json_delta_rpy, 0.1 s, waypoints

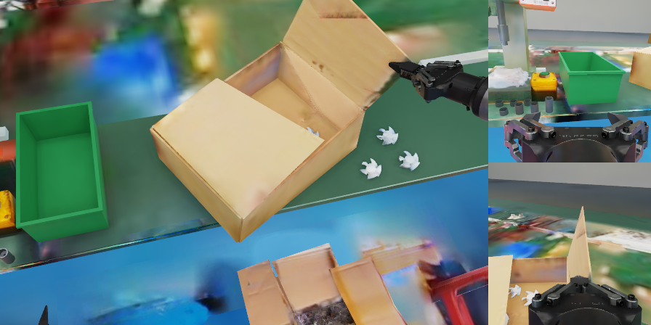R 646 -527 253, 83 38 -40, 41 -91 1, 0. L 411 203 74, 94 -16 -31, -16 -99 3, 103. Camera 157 -76 850, 49 -18 -85, -25 -97 6

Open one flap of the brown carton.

{"right": {"position": {"x": 3.1, "y": -7.9, "z": 0.2}, "rotation": {"roll": 0.5, "pitch": 1.0, "yaw": 0.3}}}
